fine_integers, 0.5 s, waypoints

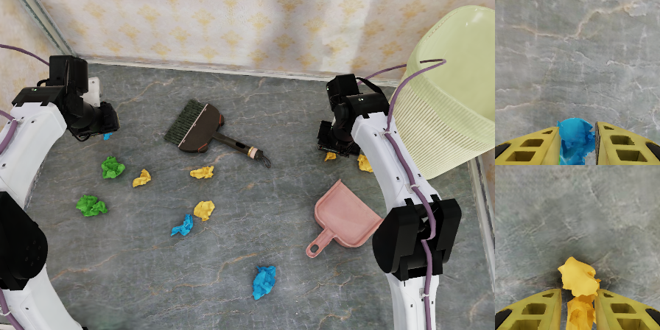R 516 -185 13, 15 -3 -99, -19 -98 0, 18. L 498 380 74, 35 10 -93, 33 -94 2, 20. Camera 142 -1 757, 39 4 -92, 9 -100 0
51645,-18513,1273,31051,-2953,2332,1835,49839,38018,7394,-30048,-5182,-5655,2039

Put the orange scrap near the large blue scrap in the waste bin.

49645,-18922,3549,30987,-2938,2129,0,48190,31658,11507,-30036,-4117,-6936,0
